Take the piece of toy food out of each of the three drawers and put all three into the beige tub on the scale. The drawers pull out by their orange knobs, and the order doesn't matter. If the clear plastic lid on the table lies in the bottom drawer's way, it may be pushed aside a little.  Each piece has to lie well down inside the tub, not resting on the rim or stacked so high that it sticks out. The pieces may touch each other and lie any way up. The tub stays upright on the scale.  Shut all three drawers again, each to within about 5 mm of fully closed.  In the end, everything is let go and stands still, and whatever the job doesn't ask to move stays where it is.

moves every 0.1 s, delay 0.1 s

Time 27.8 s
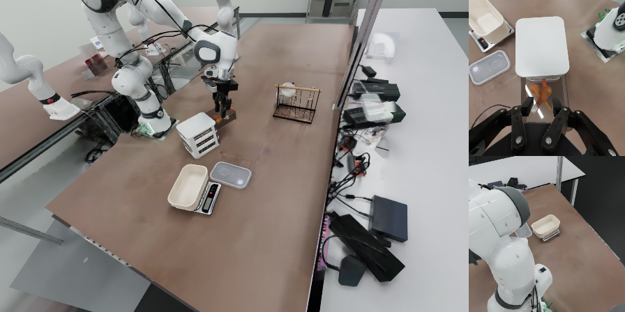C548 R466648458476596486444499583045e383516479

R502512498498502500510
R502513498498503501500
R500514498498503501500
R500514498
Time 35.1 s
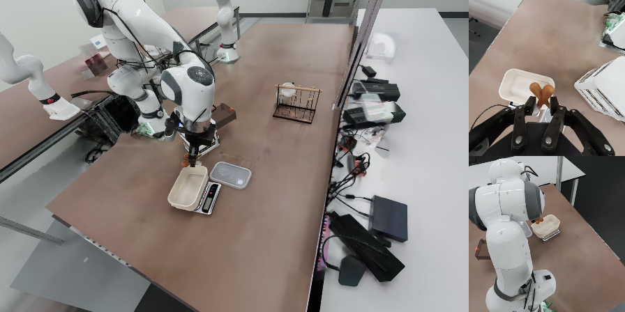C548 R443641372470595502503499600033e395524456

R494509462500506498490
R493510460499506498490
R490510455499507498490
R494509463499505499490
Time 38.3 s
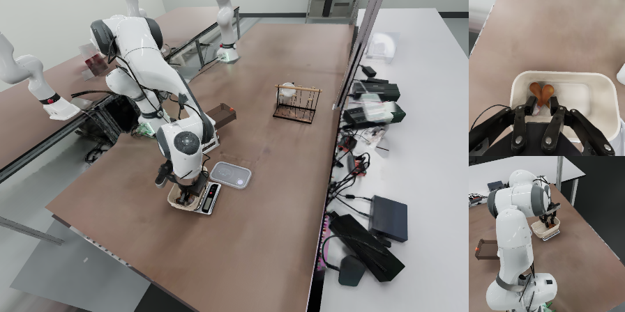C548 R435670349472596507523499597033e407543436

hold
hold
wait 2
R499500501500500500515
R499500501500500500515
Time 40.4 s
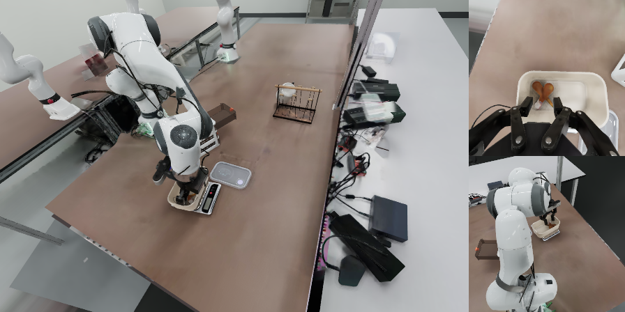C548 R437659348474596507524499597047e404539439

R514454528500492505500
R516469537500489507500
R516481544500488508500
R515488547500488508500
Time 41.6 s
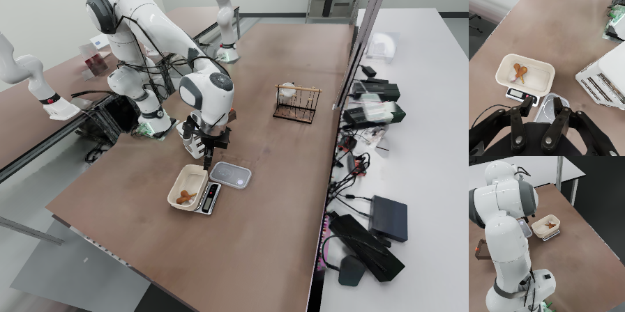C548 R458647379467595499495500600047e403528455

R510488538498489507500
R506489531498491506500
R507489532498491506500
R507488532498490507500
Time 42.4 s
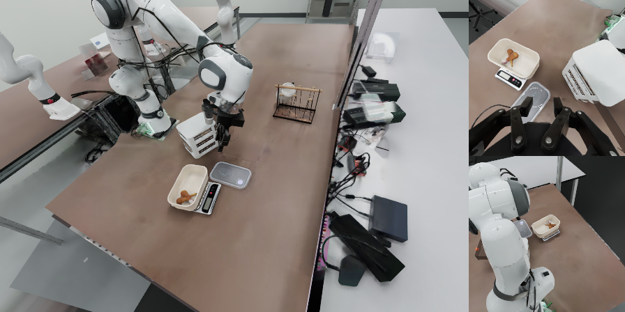C548 R470645401463593492476499597047e403526463

R511488533497489507500
R508489526497491506500
R510489527496492506500
R512488527496493506500
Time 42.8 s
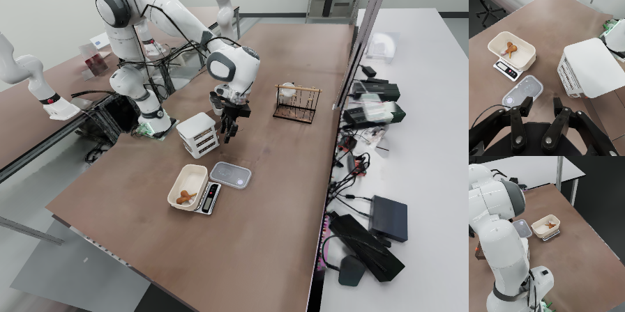C548 R475644412462592489467498594047e405526466

R515488531496492506500
R513488523496493505500
R515488523495494505500
R517488524495494506500
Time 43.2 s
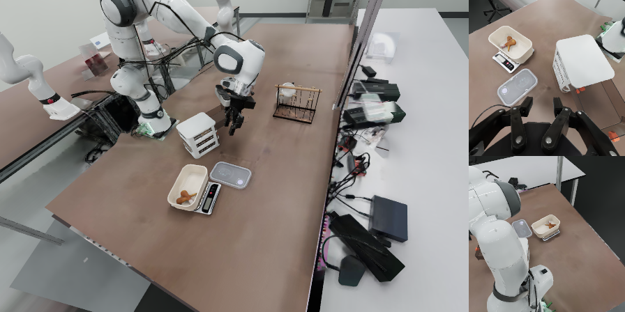C548 R480643423461591485461498592047e406526469

R521489527495493506500e517508516
R519491521495494506500e517509514
R521493522495494506500
R522494523495494506500
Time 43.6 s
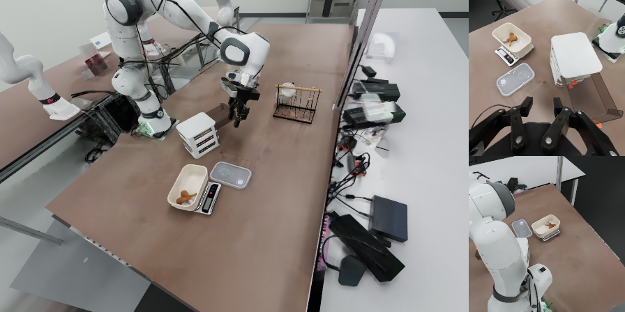C548 R486641433461590481454498589047e408527473

R525494526495494506500
R521494520495495505500
R523494522495495505500
R524494523495494505500
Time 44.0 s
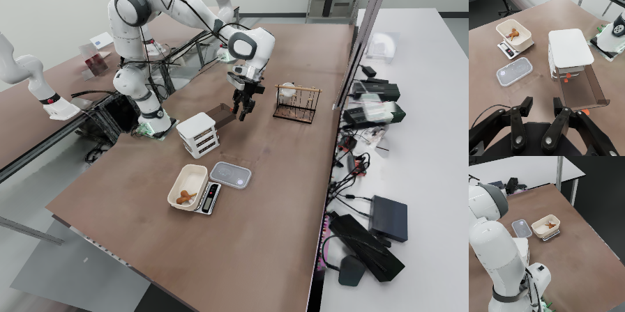C548 R492641443460589478449498586047e412529476

R527493527494494506500
R523494521494495505500
R523495523494494505500
R523496524494493505500e524521520
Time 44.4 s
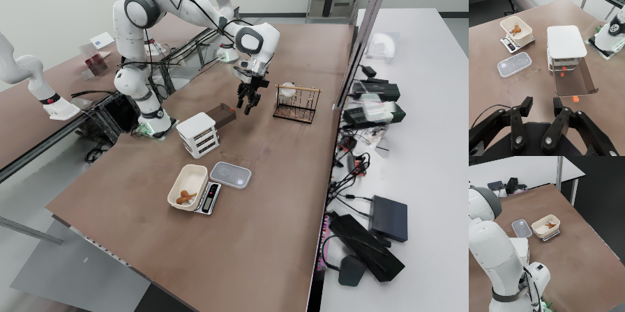C548 R498641453460588475444498583047e416532480

R525496528494493506500e526524523
R521495522494494505500
R511501525495496505500
R501506527495497505500
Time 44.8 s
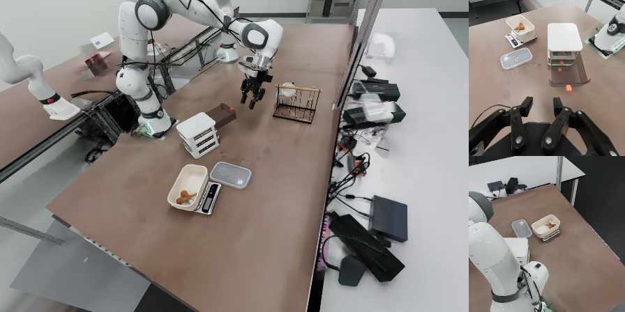C548 R503641464460586470439499579047e420536485

R494509531495498505500
R494507524495499504500
R487509524496500504500
R479512523496501504500
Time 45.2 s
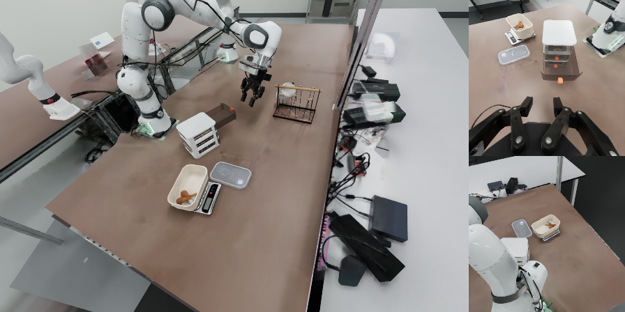C548 R502645473459585467437499577047e422537489

R472515526496501504500e494497519
R475512521497501503500e494497519
R469509508495500504500
R464507493494500505500
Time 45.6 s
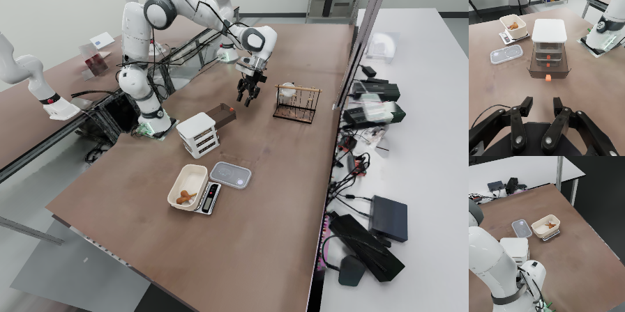C548 R495650480455582465437498578047e421537492

R468504487495501504500
R467500477495501503500
R467496470496500502500
R473493472496499501500
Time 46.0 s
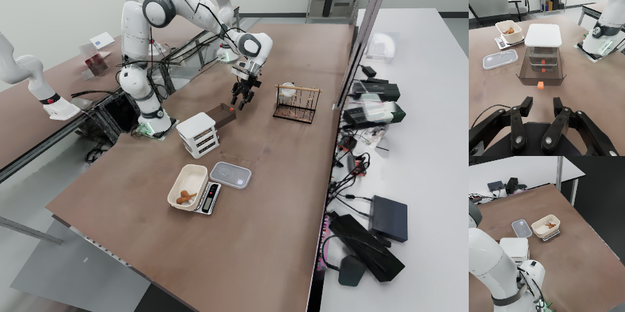C548 R485653477449578464439497579047e419536493

R470492469496498500500e476480501
R468492467497497499500e472478499
R472492471498497499500
R468492471499496500500
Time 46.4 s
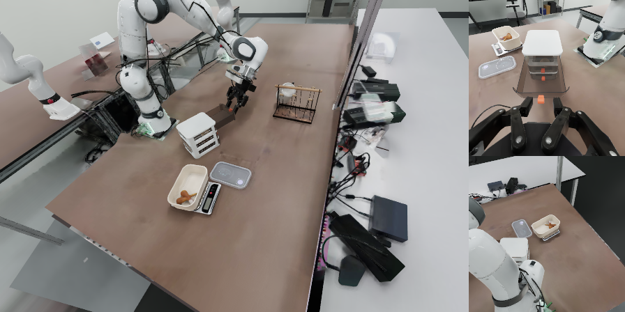C548 R477653469448577463441499580047e414531492

R466492468499496500500
R470493471499495500500
R469493471499495500500
R470493472499495499500
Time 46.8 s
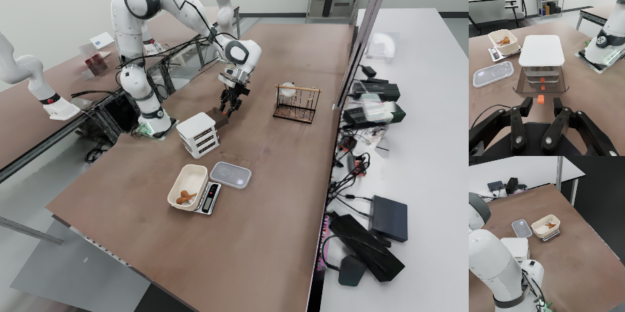C548 R468653462448577463441499580047e409527490

R471493473499496499500
R479493478499496499500
R482493480499496500500
R485493481499496500500
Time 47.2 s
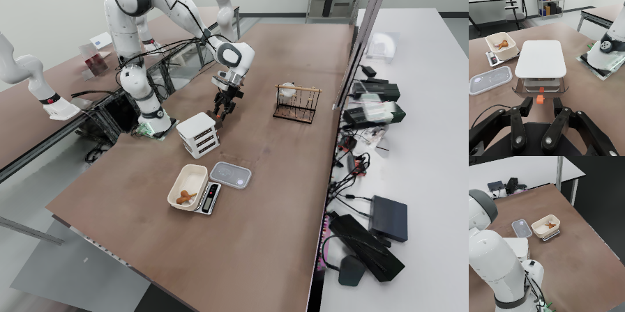C548 R461653457448577463440499580047e404524488

R487494482499496500500
R489494482499496499500
R490494483499496499500
R491493484499496499500e487494499
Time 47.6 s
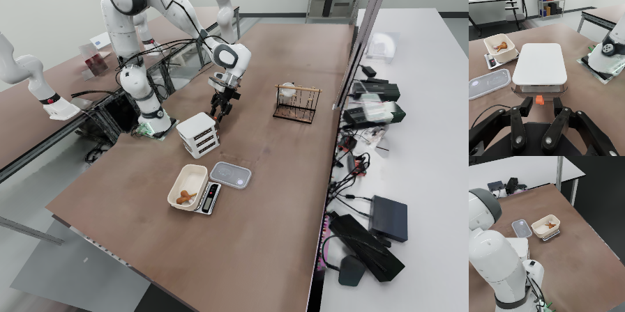C548 R457653455448577462440499580047e401522487

R492493484499497500500e488494500
R493493485499496500500
R494494488500496500500
R497494490500496500500
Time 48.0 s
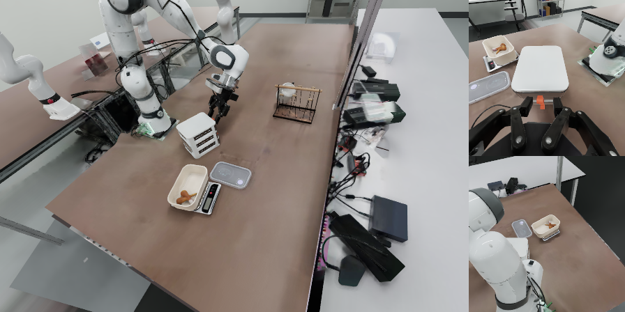C548 R455653452448577463441499580047e399521486

R498494491499496500500
R500493492499495500500
R501494493499495500500
R501494493499495500500
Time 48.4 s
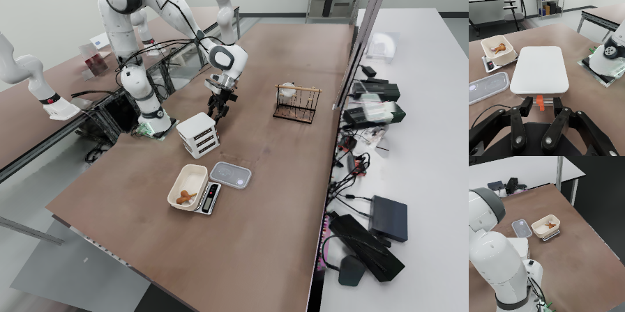C548 R454653452448577463441499580047e399521486

R502493492499496500500
R501494494499497500500
R501496496
R500498498
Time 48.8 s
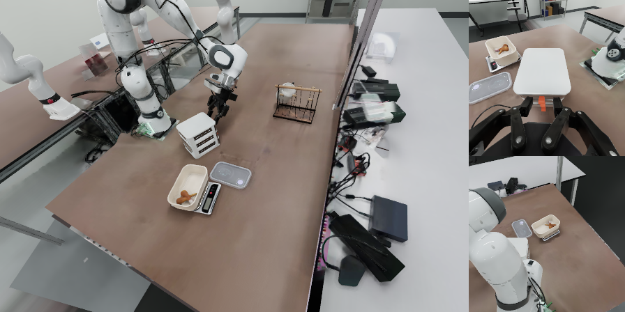C548 R455651450450577461438500578047e398521486

hold
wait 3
R505502503
R511504507
R516506511
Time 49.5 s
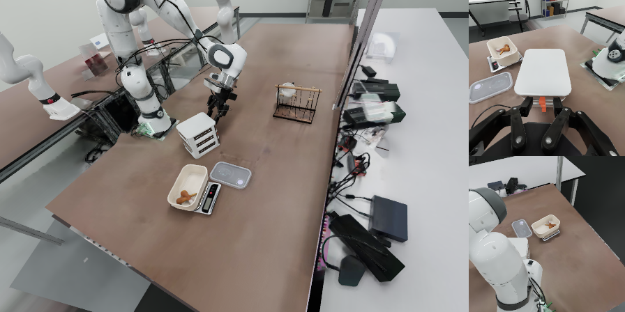C548 R455651450450577460437500578047e398521486

R520508514
R520520513
R518532513
R514544511
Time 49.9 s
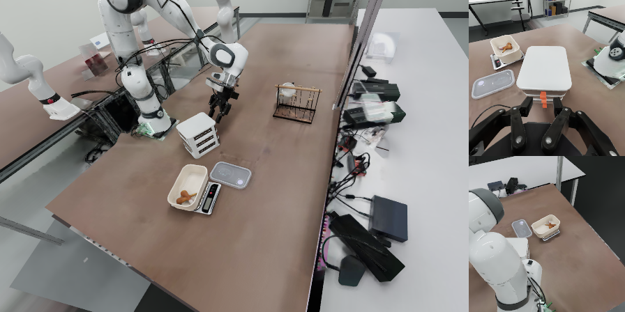C548 R458653452452577459436501576047e400522488

R510549509500503501500
R508540507500503501500
R507536506500504501500e530521518
R508532507500505500500e526520517
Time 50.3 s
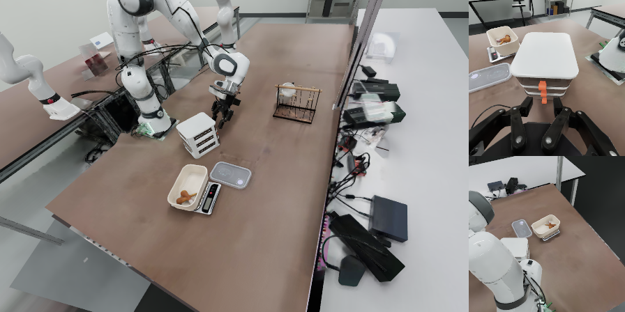C548 R459664453451577458435500576047e407526491

R508530506500504500500
R508526505500503500500
R505522503501503500500
R502518501501504500500
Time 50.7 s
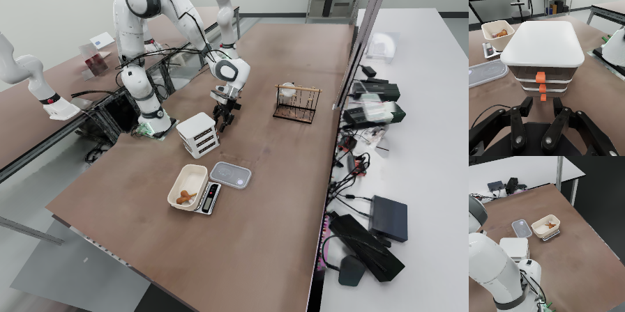C548 R459670453451577458435500576047e411529494

R500515500501504500500e511511512
R499514500501504500500e510510512
R498514500
R496515501
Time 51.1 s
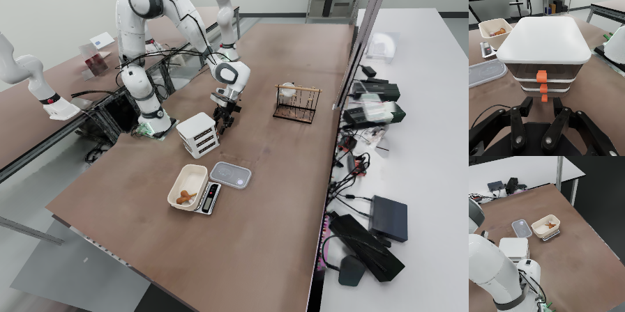C548 R458673451451577458436501577047e413531496

R496514502
R497512503
R499510504
R500509505
